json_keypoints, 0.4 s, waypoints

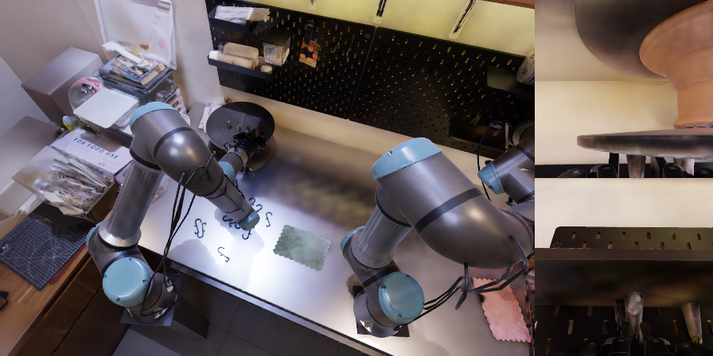R 505 -730 357, 78 -26 -57, 32 95 0, 11. L 625 64 144, 90 -31 -29, 32 95 0, 31. Camera -192 -24 1038, 56 3 -83, 6 -100 0
{"right": {"points": [412.0, -697.9, 426.3, 500.0, -744.3, 357.4, 510.0, -714.8, 357.4]}, "left": {"points": [516.3, 101.1, 179.2, 633.2, 88.1, 144.3, 616.6, 39.8, 144.1]}}

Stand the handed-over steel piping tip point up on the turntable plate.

{"right": {"points": [397.8, -693.2, 464.9, 487.5, -733.9, 395.7, 493.9, -715.0, 395.6]}, "left": {"points": [500.9, 106.7, 217.0, 617.6, 93.0, 182.2, 601.3, 45.7, 182.0]}}
